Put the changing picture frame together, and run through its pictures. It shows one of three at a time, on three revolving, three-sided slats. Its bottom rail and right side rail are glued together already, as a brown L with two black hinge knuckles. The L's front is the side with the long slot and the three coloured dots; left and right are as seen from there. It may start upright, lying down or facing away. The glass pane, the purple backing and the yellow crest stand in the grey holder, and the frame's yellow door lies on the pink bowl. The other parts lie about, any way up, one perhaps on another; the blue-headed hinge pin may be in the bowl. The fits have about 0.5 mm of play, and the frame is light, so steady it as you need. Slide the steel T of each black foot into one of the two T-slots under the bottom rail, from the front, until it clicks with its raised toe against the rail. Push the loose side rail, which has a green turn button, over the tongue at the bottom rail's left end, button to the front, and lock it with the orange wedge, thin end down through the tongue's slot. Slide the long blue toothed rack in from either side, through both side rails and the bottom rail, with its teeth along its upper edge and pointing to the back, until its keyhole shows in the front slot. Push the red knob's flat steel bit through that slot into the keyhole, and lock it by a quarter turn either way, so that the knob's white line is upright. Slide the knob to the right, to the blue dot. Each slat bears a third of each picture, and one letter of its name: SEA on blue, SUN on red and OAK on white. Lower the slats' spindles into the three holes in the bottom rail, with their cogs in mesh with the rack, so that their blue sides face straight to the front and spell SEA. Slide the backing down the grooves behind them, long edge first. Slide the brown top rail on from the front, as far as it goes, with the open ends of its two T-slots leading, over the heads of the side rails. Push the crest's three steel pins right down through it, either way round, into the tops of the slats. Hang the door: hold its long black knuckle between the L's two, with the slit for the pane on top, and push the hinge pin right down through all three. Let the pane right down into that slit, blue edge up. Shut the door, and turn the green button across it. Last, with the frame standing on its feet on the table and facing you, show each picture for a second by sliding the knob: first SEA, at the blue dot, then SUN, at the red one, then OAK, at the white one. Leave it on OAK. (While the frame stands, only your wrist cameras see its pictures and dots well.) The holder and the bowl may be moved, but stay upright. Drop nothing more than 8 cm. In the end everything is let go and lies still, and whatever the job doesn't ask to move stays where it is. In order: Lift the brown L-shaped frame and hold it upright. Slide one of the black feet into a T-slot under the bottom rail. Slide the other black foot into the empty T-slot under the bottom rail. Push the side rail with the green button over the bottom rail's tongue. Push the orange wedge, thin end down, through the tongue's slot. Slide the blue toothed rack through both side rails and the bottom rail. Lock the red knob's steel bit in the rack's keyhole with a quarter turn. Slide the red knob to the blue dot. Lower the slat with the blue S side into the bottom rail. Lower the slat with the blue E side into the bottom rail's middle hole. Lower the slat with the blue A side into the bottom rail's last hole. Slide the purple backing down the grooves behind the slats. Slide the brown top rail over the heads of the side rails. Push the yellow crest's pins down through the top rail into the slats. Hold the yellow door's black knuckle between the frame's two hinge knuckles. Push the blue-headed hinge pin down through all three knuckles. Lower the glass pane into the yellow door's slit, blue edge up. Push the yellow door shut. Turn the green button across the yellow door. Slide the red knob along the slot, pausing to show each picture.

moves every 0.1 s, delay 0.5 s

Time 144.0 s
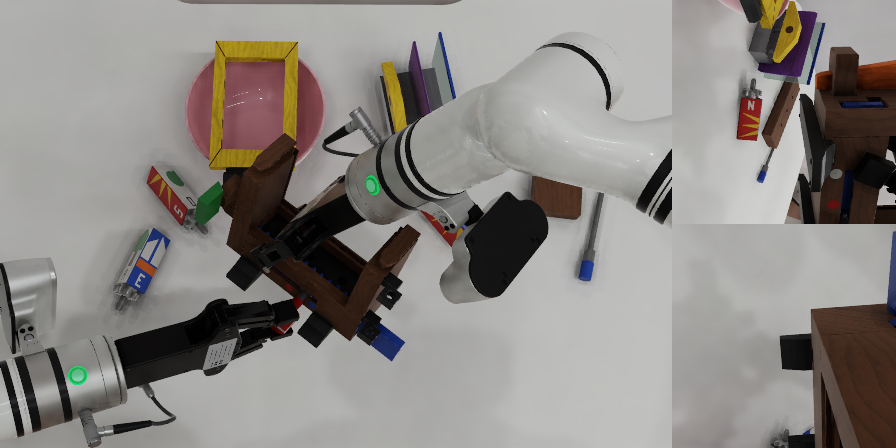C575 R488693298446584496443460428052e572611268 L492688279589534532523408533020e391623226

L501500503
L502501504
L502501504501501502490
L501500503503502504490
